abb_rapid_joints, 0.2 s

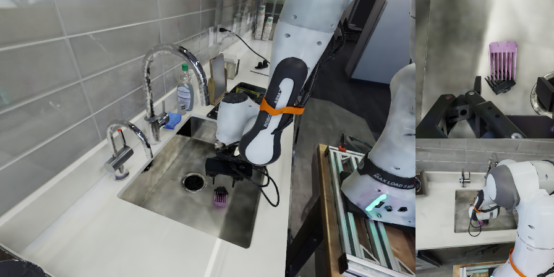R joints 14 30 -3 -143 7 173 81, 437 75 111, -1 0 -100, 98 22 -1, 68. Camera 337 568 688, 26 -75 -60, -93 -37 5
MoveAbsJ [13.7,29.8,-2.7,-142.8,7.0,172.6,81.1], vmax, fine, tool0;
g_MoveTo 67.6;

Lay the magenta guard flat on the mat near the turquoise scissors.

MoveAbsJ [11.5,39.6,-0.4,-138.1,7.2,178.1,78.6], vmax, fine, tool0;
g_MoveTo 67.1;
